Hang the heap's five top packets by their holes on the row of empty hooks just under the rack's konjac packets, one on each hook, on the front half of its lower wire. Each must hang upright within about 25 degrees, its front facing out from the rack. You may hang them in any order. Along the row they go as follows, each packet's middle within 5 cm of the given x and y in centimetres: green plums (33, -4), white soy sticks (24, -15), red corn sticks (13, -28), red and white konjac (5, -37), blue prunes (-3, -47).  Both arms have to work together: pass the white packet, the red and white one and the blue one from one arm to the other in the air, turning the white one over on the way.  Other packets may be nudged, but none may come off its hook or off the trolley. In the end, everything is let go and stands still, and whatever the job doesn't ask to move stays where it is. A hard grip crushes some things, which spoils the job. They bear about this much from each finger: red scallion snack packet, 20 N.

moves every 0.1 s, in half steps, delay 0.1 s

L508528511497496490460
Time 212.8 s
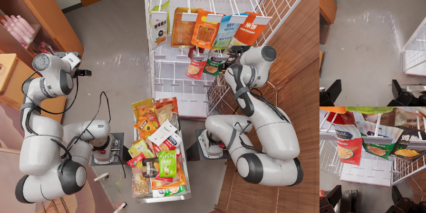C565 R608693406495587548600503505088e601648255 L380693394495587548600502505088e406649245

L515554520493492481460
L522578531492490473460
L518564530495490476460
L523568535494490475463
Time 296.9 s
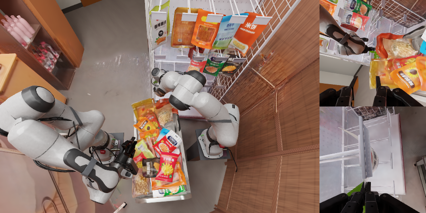C565 R522799445532591527489531406003e536661346 L463730300536535586519588456035e377624303

R499470496496492503497
R501476492496494503497
R505482489496494501497
R506488487496494501497
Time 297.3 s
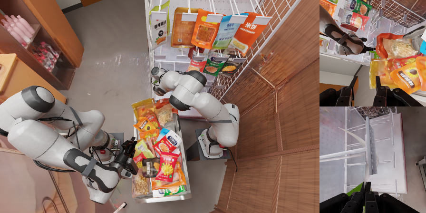C565 R521797446532591528490532406003e536660346 L463730300536535586519588456035e377624303

R506490485494494501497
R506492485494494501497
R508492485494494501497
R506492487496496501497
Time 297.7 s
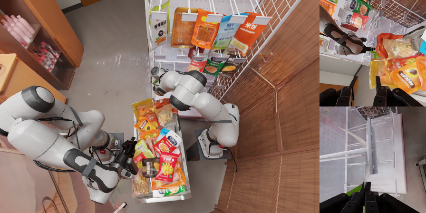C565 R521796446532591528492532406003e536660345 L463730300536535586519588456035e377624303

R505494489
R501496492
R499498496
hold
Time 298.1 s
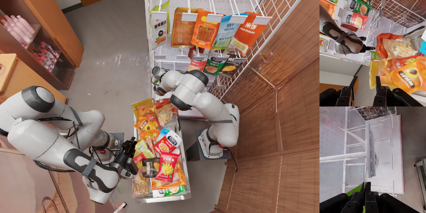C565 R522795444531591527493530405003e537658345 L463730300536535586519588456035e377624303

hold
R499504504
R499504504
R499502504
R499502504
R499502504
R499502504
R499502504
R499504504
R499504504
R499504504
R499504504
R499504504
R499502504
R497502505
R497500505
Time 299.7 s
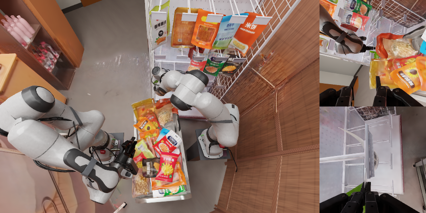C565 R522795444531591526493530405003e537658345 L463730300536535586519588456035e377624303

R496500503
hold
hold
hold
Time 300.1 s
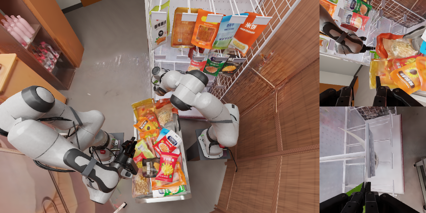C565 R522795444531591527493530405003e537658345 L463730300536535586519588456035e377624303

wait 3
R498500502
R497500505502502500497
R497500505
hold
R501502506
R501504510
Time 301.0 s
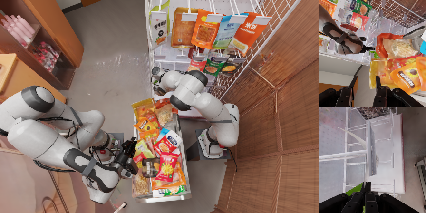C565 R522795445531591527493531405003e537659345 L463730300536535586519588456035e377624303

R502504512
R502506516
R500508518
R501508522500498500497
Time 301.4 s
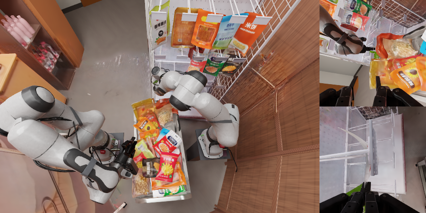C565 R522796446531591528493532405003e536660345 L463730300536535586519588456035e377624303

R500508518
R501508520500496498497
R499510520500494498497
R498510518500494498497
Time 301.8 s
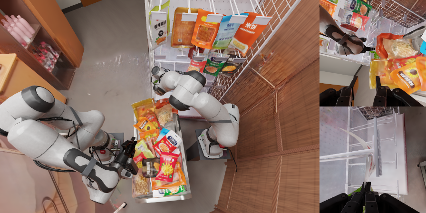C565 R522797448532590529493532406003e536661346 L463730300536535586519588456035e377624303

R499510520502492498497
R501510522502490498497
R501508520500490498497
R503506524501488496497
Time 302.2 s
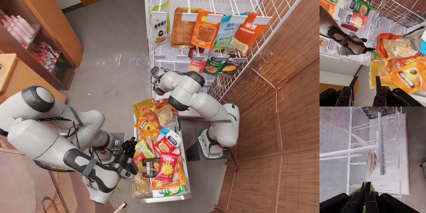C565 R521798450532590530494534406003e535663347 L463730300536535586519588456035e377624303

R504504526501488494497
R505504524501488494497
R505504524501488494497
R506504525503486494497
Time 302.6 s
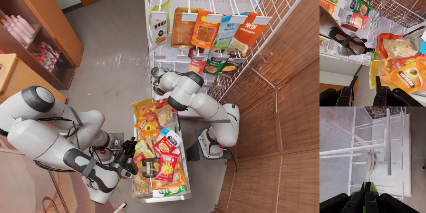C565 R521799452532589532498535406003e534665347 L463730300536535586519588456035e377624303

R505502524503488494497
R506502525503486494497
R506502525503486494497
R505500524501488494497
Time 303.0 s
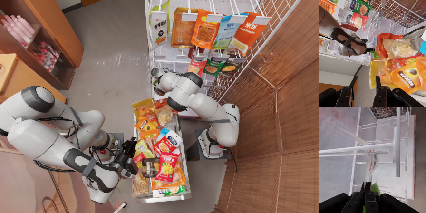C565 R522799455532588536503537407003e533667348 L463730300536535586519588456035e377624303

R505500524501488494497
R503502524503486494497
R503502524503488495497
R504502518501490496497
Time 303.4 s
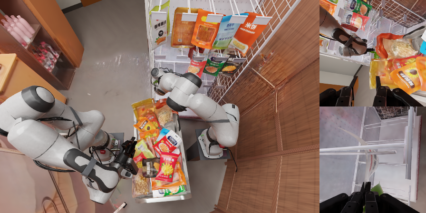C565 R522799458532586538506538408003e532668348 L463730300536535586519588456035e377624303

R506500511499492496497
R505498509499492496497
R503498508499494496497
R503498508500494498497
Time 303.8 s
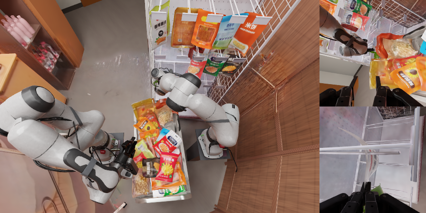C565 R522800458533586539508539408003e532669348 L463730300536535586519588456035e377624303

R505498505498494498497
R505498505
R503500504
hold
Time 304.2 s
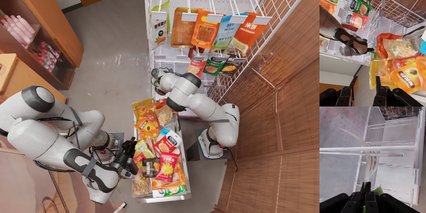C565 R522799459533586540510539408003e532669349 L463730300536535586519588456035e377624303

R497500496
R495502493
R495502493
R495500495
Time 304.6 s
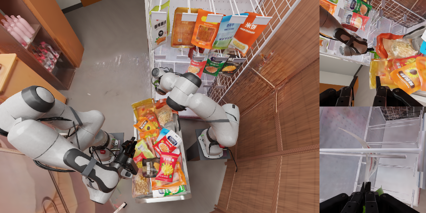C565 R522800460533586540511538408003e533669349 L463730300536535586519588456035e377624303

R497498496
R500498498
R499496496
R499498496
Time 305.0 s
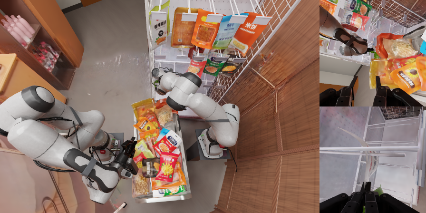C565 R522800460532586539511538408003e533669350 L463730300536535586519588456035e377624303

R499498496
R501500496
R503500495
R503500495
R503500495
R503500495
R503500495
R503500495
R504500497500500498523
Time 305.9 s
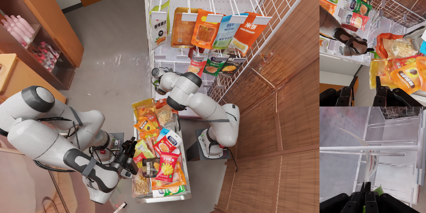C565 R522800459532586539511538408003e533669350 L463730300536535586519588456035e377624303

R504500497500500498523
R502500500502502498522
R502500500502502500512
hold
